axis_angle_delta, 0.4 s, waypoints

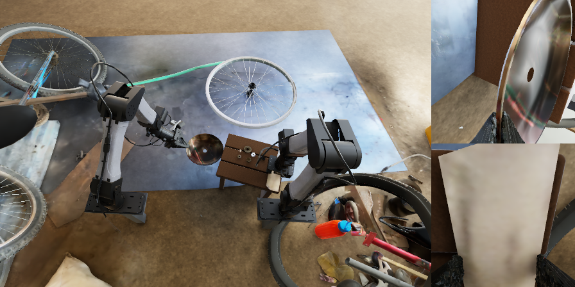R 175 -307 262, 0 2 -100, -23 -97 -2, 53. L 308 96 224, -15 -80 -58, -4 -58 81, 5. Camera -185 -40 1179, 47 0 -88, 4 -100 2

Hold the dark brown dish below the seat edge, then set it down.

right position: 0.0 0.0 0.0; rotation: 0.00 -0.26 -0.97 0.2; gripper: 4.8
left position: 0.4 -0.6 0.6; rotation: 0.04 -0.98 -0.20 2.0; gripper: 0.0
